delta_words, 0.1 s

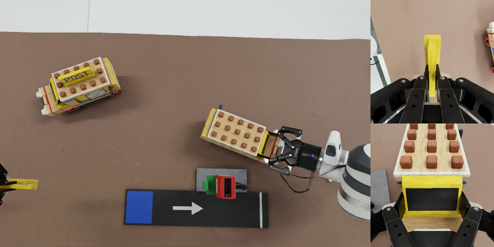R 265 757 52, -81 50 31, 36 0 93, 74. L -399 586 -59, 0 100 0, 7 0 100, 11. Camera 878, 2 99 15, 100 -2 0

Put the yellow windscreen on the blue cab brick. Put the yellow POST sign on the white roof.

R right 1 down 2 tipaway 0 close 34 L close 10
